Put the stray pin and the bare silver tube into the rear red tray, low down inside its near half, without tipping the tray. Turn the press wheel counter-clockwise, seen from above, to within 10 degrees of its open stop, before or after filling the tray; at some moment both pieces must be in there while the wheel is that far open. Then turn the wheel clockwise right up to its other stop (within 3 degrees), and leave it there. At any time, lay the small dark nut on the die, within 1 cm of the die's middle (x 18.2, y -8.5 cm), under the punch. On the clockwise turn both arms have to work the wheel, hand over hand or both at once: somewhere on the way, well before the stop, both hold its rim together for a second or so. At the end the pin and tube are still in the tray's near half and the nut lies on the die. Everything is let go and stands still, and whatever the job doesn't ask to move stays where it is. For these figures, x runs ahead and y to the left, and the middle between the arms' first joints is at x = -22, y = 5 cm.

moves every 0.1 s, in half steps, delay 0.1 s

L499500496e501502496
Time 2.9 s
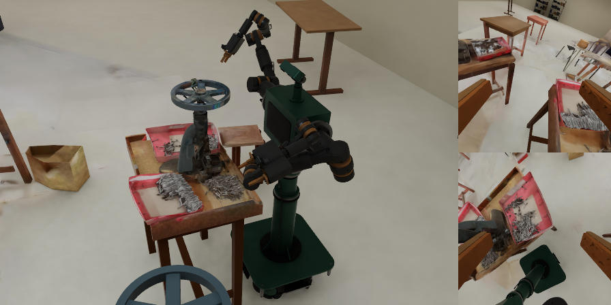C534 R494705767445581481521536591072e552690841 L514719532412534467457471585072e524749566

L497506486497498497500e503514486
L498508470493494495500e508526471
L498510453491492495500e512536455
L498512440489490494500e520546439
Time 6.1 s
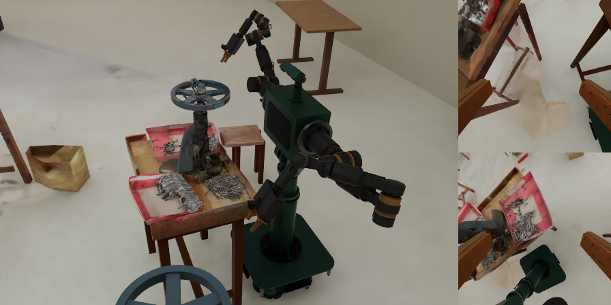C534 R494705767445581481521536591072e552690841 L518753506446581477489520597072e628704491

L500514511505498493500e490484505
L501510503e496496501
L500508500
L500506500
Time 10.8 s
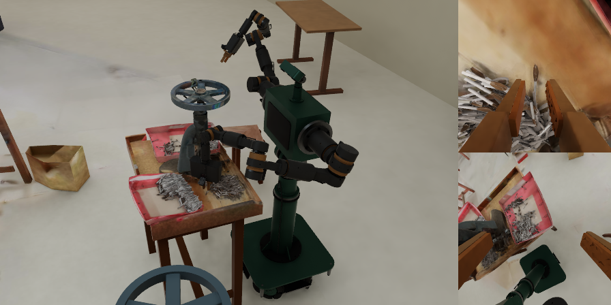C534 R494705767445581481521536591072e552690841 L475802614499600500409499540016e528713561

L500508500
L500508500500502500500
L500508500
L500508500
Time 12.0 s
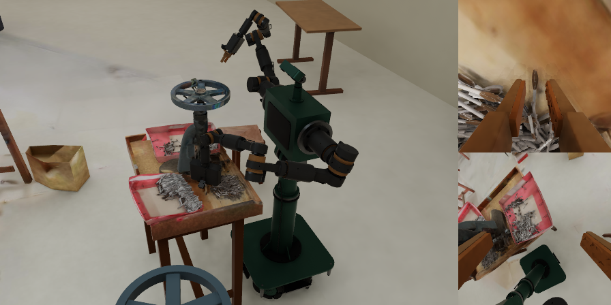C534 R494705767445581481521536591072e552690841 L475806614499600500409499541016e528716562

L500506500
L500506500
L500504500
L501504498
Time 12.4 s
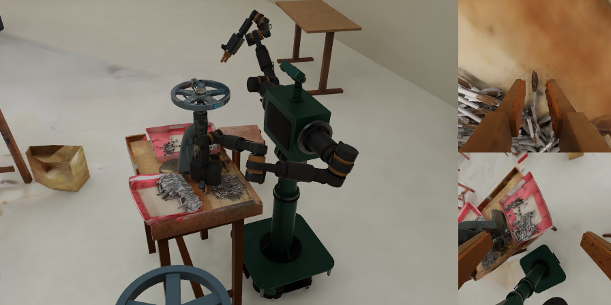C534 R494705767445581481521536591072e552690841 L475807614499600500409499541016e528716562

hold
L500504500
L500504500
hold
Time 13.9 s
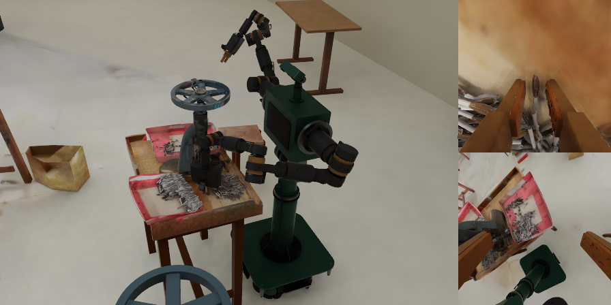C534 R494705767445581481521536591072e552690841 L475809614499600500410499543016e528717562

L500504500
L500504500
L500500500
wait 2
L501498498
L503496499
hold
L500498500500500500484
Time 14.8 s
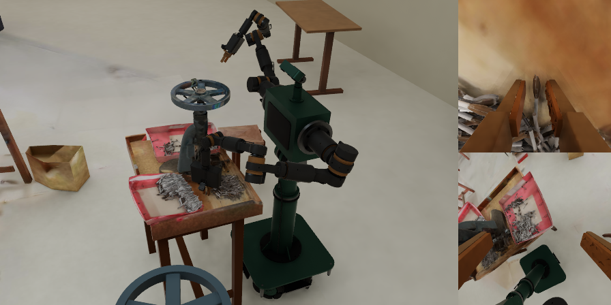C534 R494705767445581481521536591072e552690841 L475809614499600500410499543016e527717562

L500500500500500500484
L500500500500500500493
L500500500500500500495
L500500500500500500495
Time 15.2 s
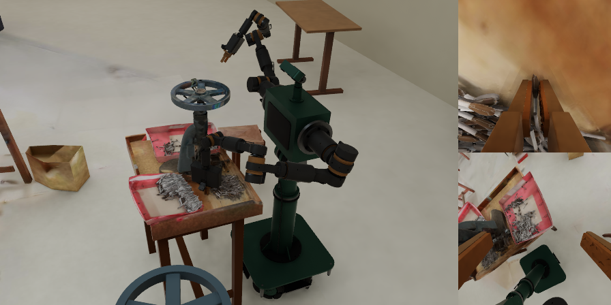C534 R494705767445581481521536591072e552690841 L475809614499600500410500543005e528717561

L500500500500500500495
L496498492
L493496485
L490494480
L489494477
L491486484
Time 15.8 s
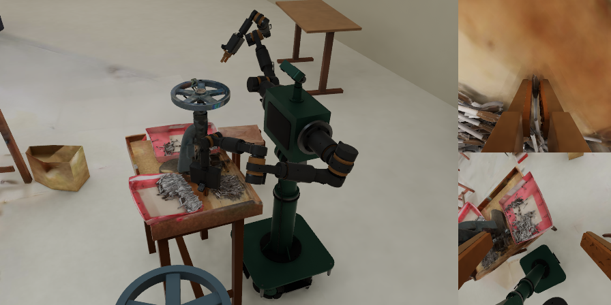C534 R494705767445581481521536591072e552690841 L474808611499600500410499543005e528717560

L494478492
L499460497
L499444497
L498434499
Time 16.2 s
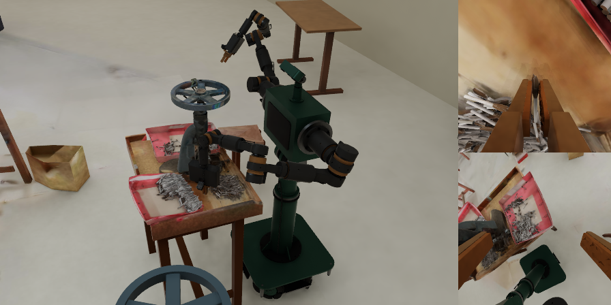C534 R494705767445581481521536591072e552690841 L473801610500600500410500543005e529714559

L497430501
L497458501
L498490499
L500500500
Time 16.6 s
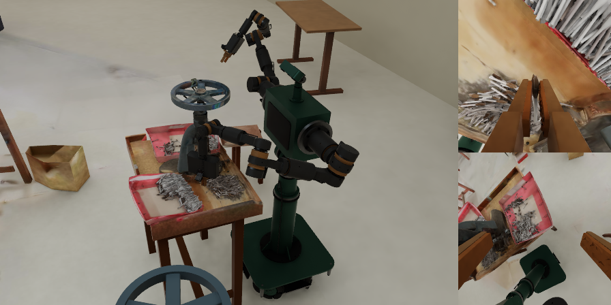C534 R494705767445581481521536591072e552690841 L473791609499600500410499543005e530709559

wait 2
L498500499e500502500
L496500499500504500495e499502502
L492500499500510500495e499502502
L488500498499514502495e499504504
L485500499501516504495e497506503
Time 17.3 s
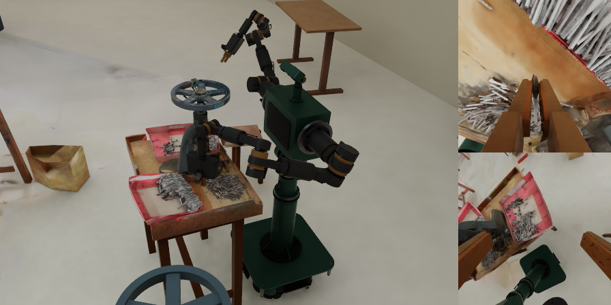C534 R494705767445581481521536591072e552690841 L471792609499600500413499548005e530710559

L482500498501520504495e496508505
L478500496499524502495e497510509
L474500497499526502495e495512513
L472500496499528504495e496512511
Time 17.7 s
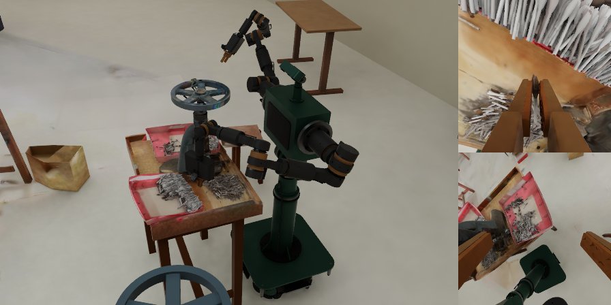C534 R494705767445581481521536591072e552690841 L466791608496600500422497563005e529711561

L472500494498532506495e497512509
L470500494498534506495e497512509
L469500493498536506495e495514513
L469500493496538505495e495514515
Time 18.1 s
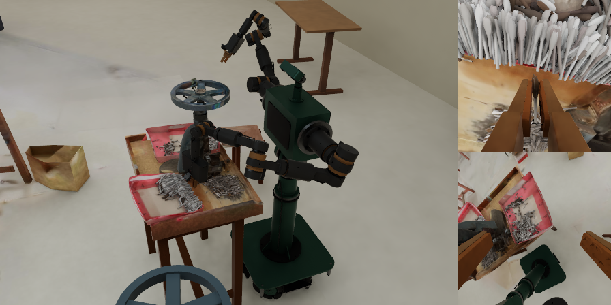C534 R494705767445581481521536591072e552690841 L460791606492600500442496581005e528714563

L469500491496538505495e495516515
L470500489496538505495e495516515
L468502489494540504495e494516517
L469502487492540504495e495518520
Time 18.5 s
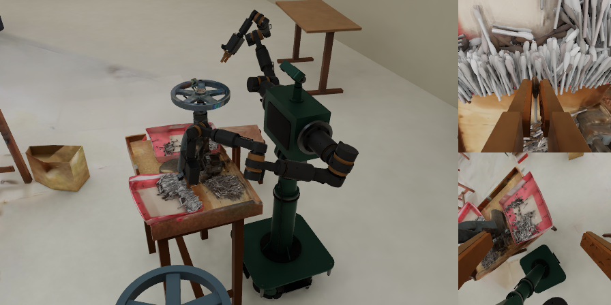C534 R494705767445581481521536591072e552690841 L453791604488599499469497595005e527717565

L471502487493540502495e496518518
L472502488495540502495e496516516
L475502487494540504495e497514509
L476502485492540504495e497514509
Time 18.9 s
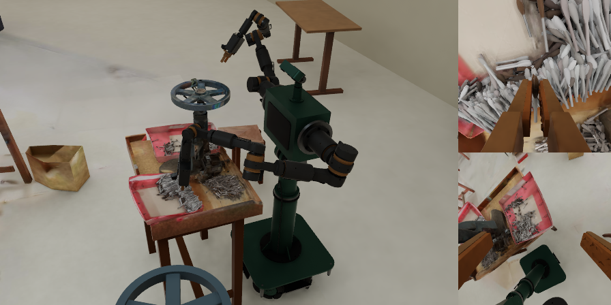C534 R494705767445581481521536591072e552690841 L447791601485599497500503600005e526720569

L476502483490538503495e496516516
L478502484491536501495e496516516
L480502484493534502495e497514514
L481502487493532502495e499512510
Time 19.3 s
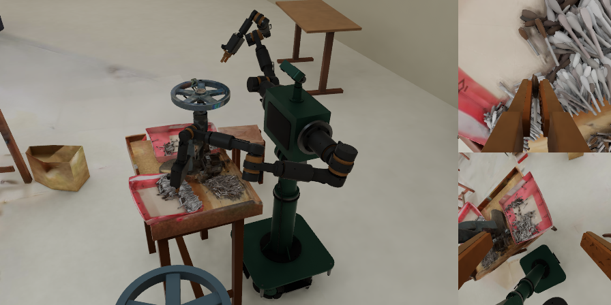C534 R494705767445581481521536591072e552690841 L442791597483598496527509596005e526723571

L486502486491532501495e499512510
L486502485493528502495e499512508
L488502487494526500495e499510508
L490502488494524500495e500510513
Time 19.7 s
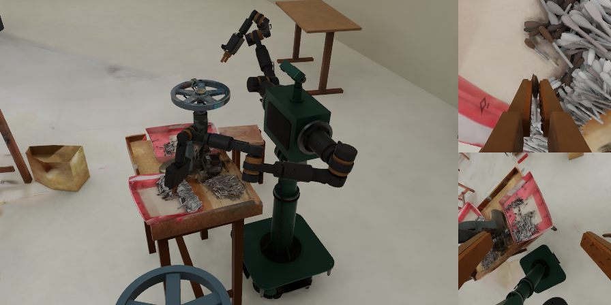C534 R494705767445581481521536591072e552690841 L439791594481598494548515587005e525725573

L493502491494520500495e500508506
L494502492496516501495e500506506
L494502492496512501495e499506504
L498502495498510499495e499504508
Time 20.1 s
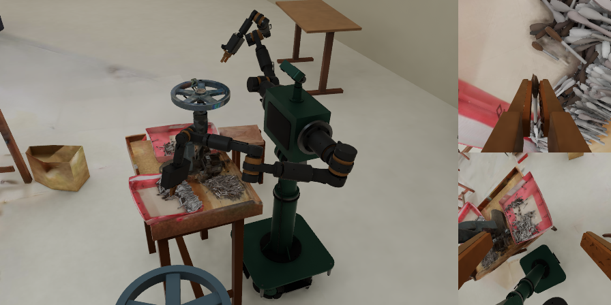C534 R494705767445581481521536591072e552690841 L438792593480598493559518579005e525727575

L497500497e500502506
Le500502506
hold
hold
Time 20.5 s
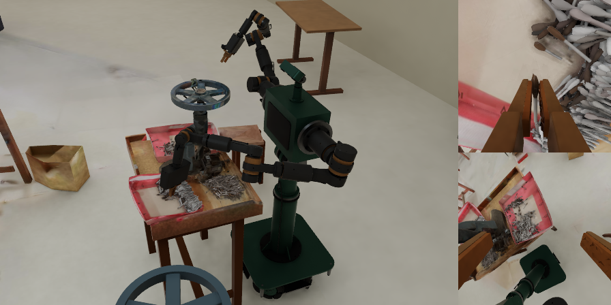C534 R494705767445581481521536591072e552690841 L437792592480598493560518578005e525727575

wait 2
L500512500
L502524501
L503522499
L501520498
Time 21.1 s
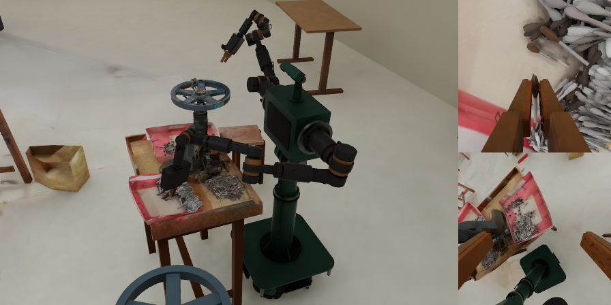C534 R494705767445581481521536591072e552690841 L438795593480598493561518577005e525729575

L500522500
L500520500
L501516498
L501512498
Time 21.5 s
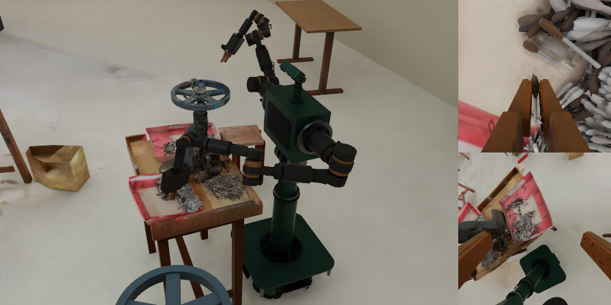C534 R494705767445581481521536591072e552690841 L437799593480598493561518577005e525730574

L500510500
L500506500
L500504500
hold
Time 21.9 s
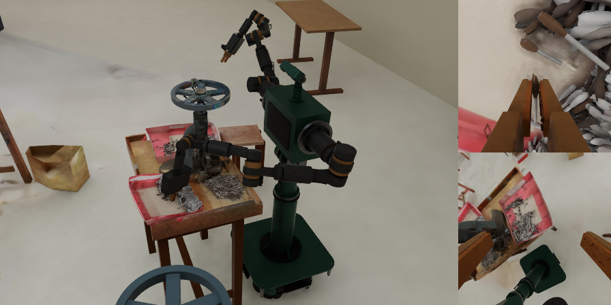C534 R494705767445581481521536591072e552690841 L438801593480598493561518577005e525731573

hold
L501500498498500499514
L501500498498500499509
hold
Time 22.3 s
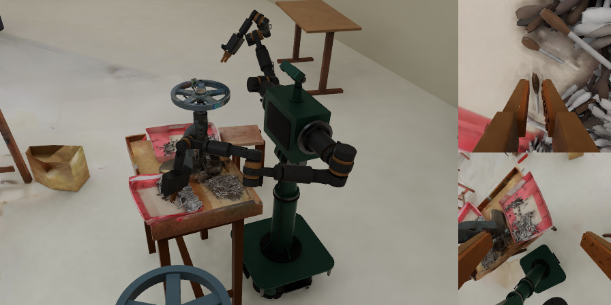C534 R494705767445581481521536591072e552690841 L437801592480598493560518578016e525731573

hold
hold
hold
hold
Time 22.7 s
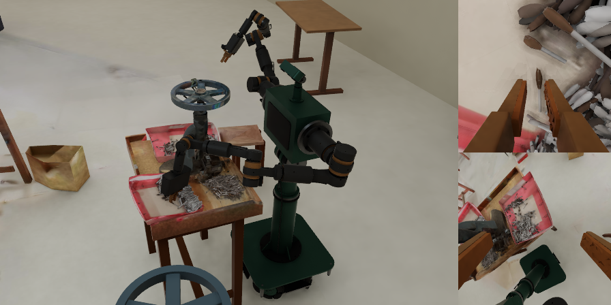C534 R494705767445581481521536591072e552690841 L437801592480598492560518578014e525731574

L500496500500500500506
L500490500500500500506
L500476500
L499466502
L499462502
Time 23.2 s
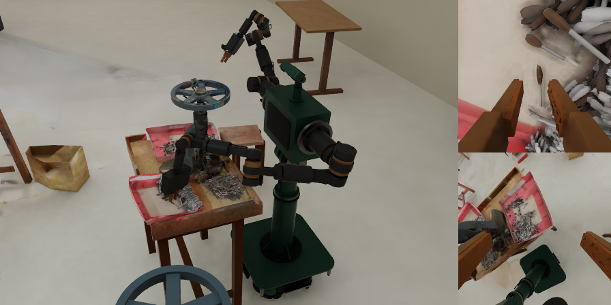C534 R494705767445581481521536591072e552690841 L438797592480598492560518578020e525730574

L500460500
L498476499
L497492501
hold
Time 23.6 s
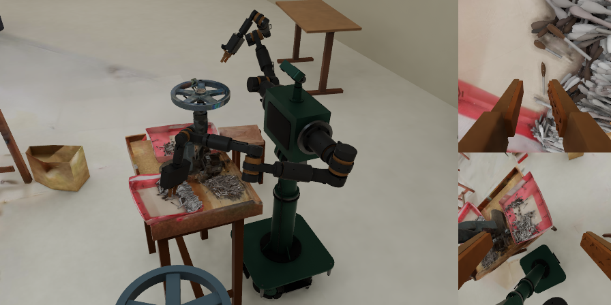C534 R494705767445581481521536591072e552690841 L437791592480598492560519578020e525727575

hold
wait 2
L503500499e501498492
L508500496501506498500e501490479
L515500493499512496500e501484467
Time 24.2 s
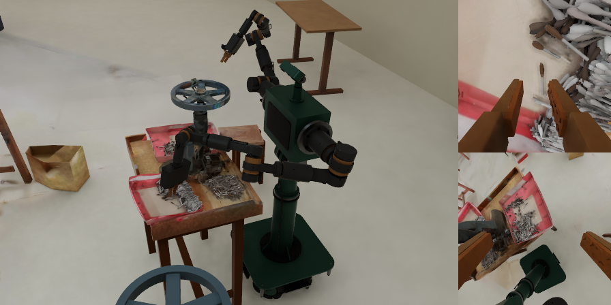C534 R494705767445581481521536591072e552690841 L439792593481598493563517576020e525726573

L522498485498516495500e504476453
L533500484500520494500e508470437
L546500478501522492500e514466426
L557500476499524491500e517462423
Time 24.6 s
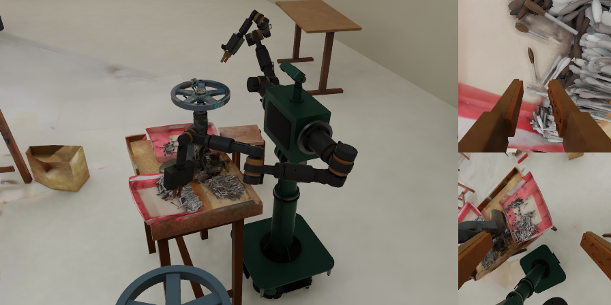C534 R494705767445581481521536591072e552690841 L446793590485599495574514566020e527721563

L568500476499524491500e523462423
L577500475500524489500e528462423
L583502475502524488500e530464428
L585502477502522488500e533468433
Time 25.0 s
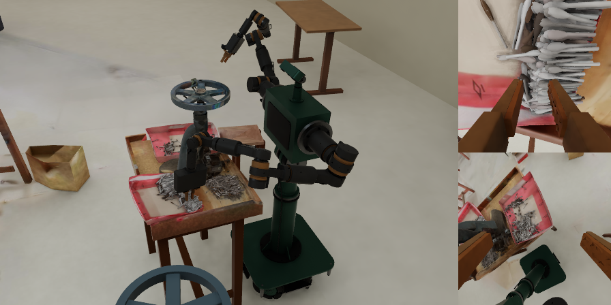C534 R494705767445581481521536591072e552690841 L462794586493600497586508551020e532714548

L581500480501518490500e532472439
L571500485503516492500e529478449
L555500488502512494500e522484461
L532500493501506496500e514490478
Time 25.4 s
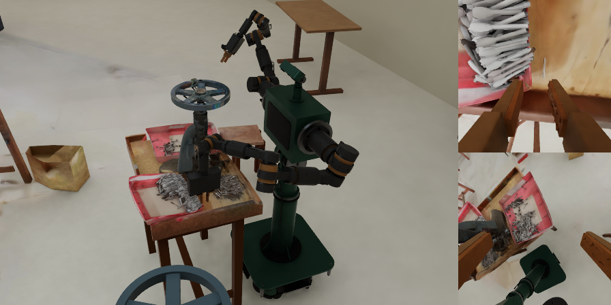C534 R494705767445581481521536591072e552690841 L477794583499600499591501541020e537709538

L511498498e505496491
hold
hold
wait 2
L501508504498498506491
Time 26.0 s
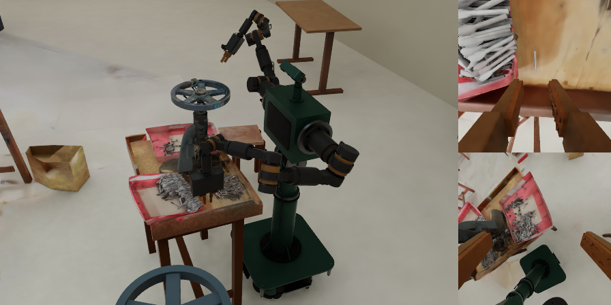C534 R494705767445581481521536591072e552690841 L478794582500600500592500540020e538708536

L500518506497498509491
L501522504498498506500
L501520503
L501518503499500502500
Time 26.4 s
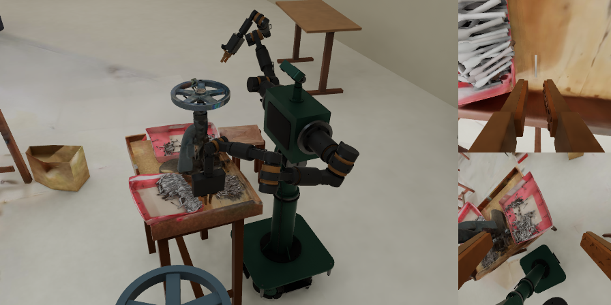C534 R494705767445581481521536591072e552690841 L478797583495600498591505541012e538709536

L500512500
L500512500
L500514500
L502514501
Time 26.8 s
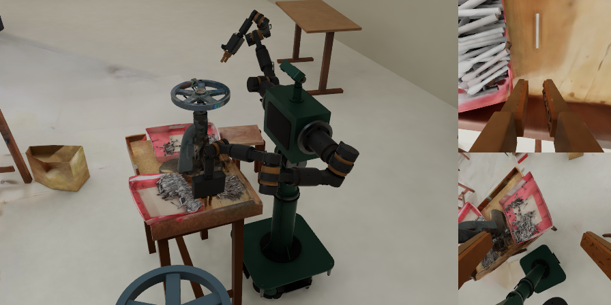C534 R494705767445581481521536591072e552690841 L478800583494600498591506541011e538710536

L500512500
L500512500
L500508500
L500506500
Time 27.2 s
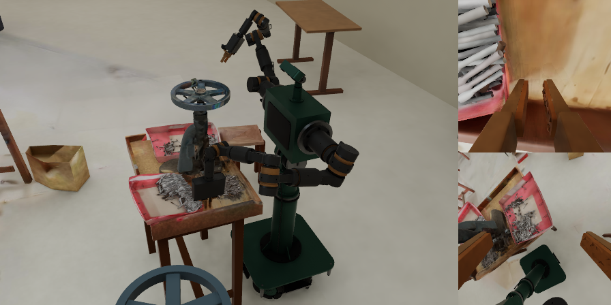C534 R494705767445581481521536591072e552690841 L478802583494600498591506541011e537711536

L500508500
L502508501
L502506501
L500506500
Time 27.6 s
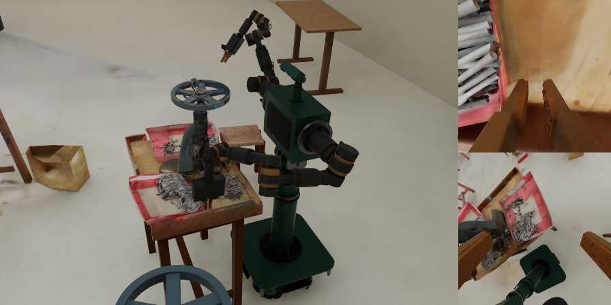C534 R494705767445581481521536591072e552690841 L478804583494600498591506541011e537712536

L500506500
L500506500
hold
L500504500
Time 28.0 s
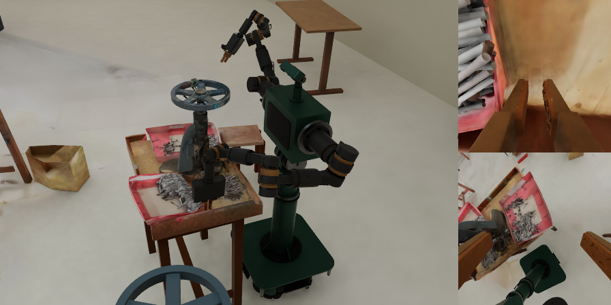C534 R494705767445581481521536591072e552690841 L478805583494600498591506541011e537712536

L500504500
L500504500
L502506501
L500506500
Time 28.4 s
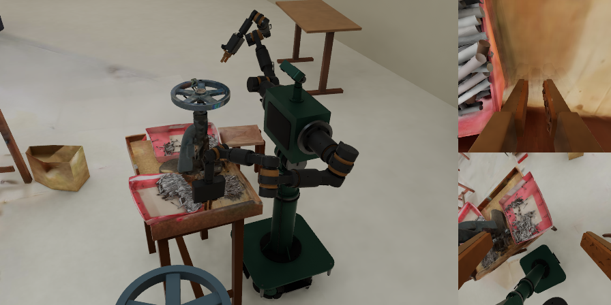C534 R494705767445581481521536591072e552690841 L477806583494600498591506541011e537713536

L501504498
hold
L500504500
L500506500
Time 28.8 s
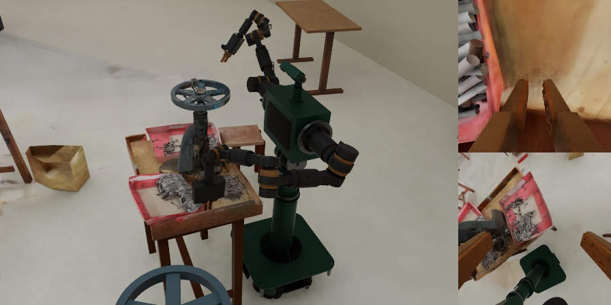C534 R494705767445581481521536591072e552690841 L478807583494600498591506541011e537713536

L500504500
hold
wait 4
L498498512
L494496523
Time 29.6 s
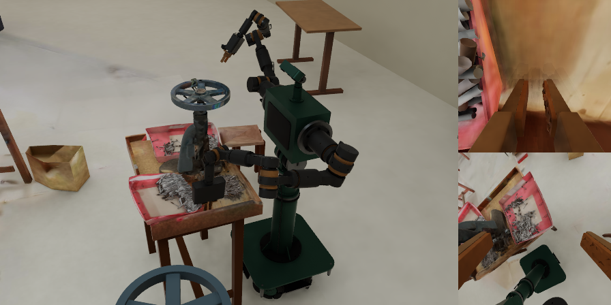C534 R494705767445581481521536591072e552690841 L478807583494600498591506541011e536713537

L492496527500502500500
L494496517
L493496519
L491496524
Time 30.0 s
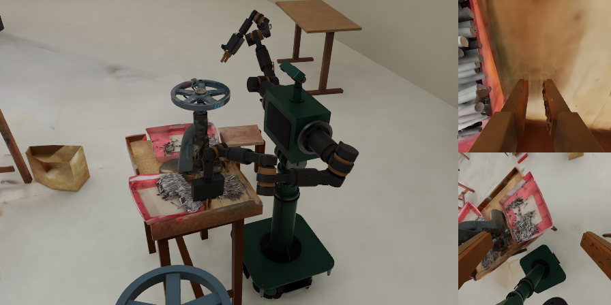C534 R494705767445581481521536591072e552690841 L476806588494600498591506541011e535713540

L490498528
L491498526
L491498524
L494498517
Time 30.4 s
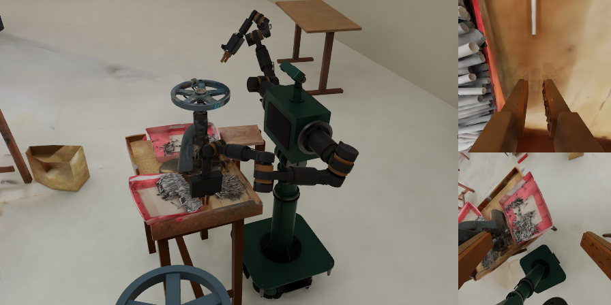C534 R494705767445581481521536591072e552690841 L474806593494600498591506541011e533714545

L495500515
L494502517
L493500519
L492500516
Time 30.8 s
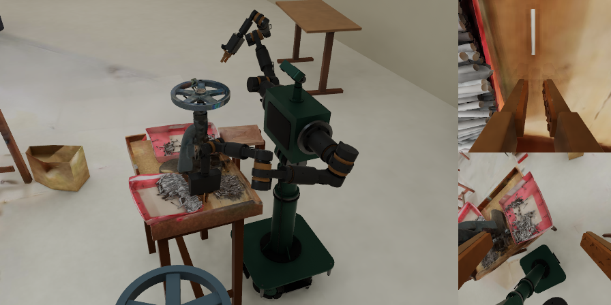C534 R494705767445581481521536591072e552690841 L472806597494600498591506541011e531714548

L493500514
L495502513
L495502513
L497500509
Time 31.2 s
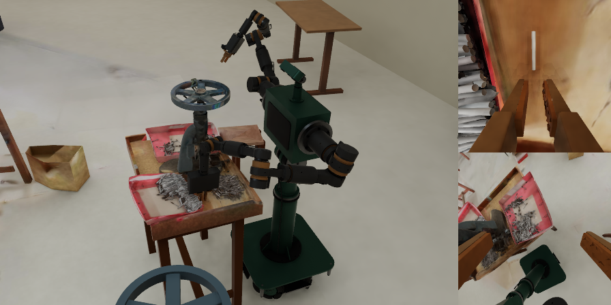C534 R494705767445581481521536591072e552690841 L471806599494600498591506541011e530715551

L497500508
L495502507
L495502507
L495502507
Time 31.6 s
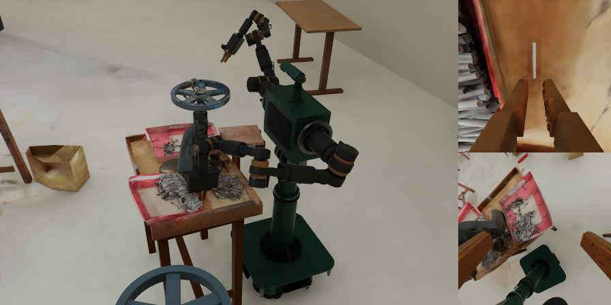C534 R494705767445581481521536591072e552690841 L470806601494600498591506541011e530715553

L495502507
L498502506
L498502506
L498502506
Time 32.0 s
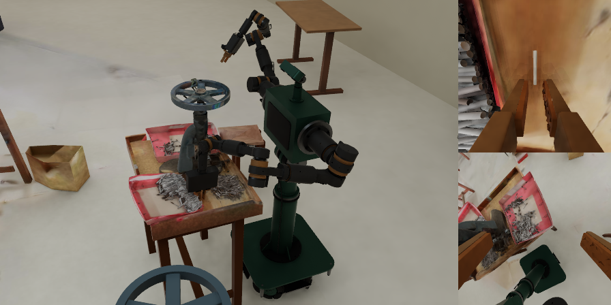C534 R494705767445581481521536591072e552690841 L469806602494600498591506541011e529716554

L499502504
L497500503
L497500503
L499500504
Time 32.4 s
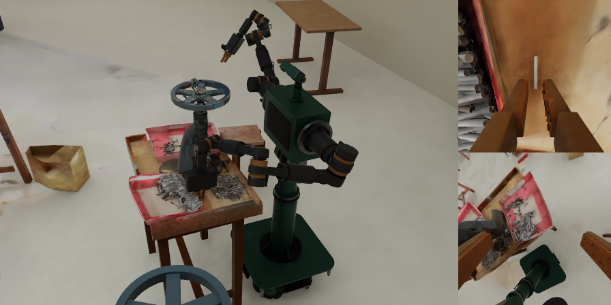C534 R494705767445581481521536591072e552690841 L469806603494600498591506541011e529716555

L499502504
L497502503
L497502503
L499502504
